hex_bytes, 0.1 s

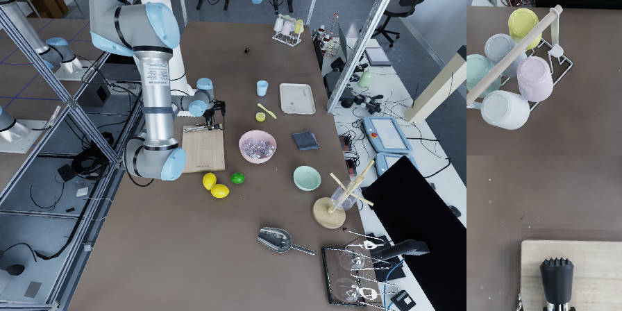R -141 966 891, 0 100 0, 8 0 -100, 22. L 343 746 1933, 25 97 7, 0 7 -100, 88. Camera 1002, 0 82 58, 100 0 0

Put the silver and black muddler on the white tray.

8257F074A806807823FF7800800800800800800000
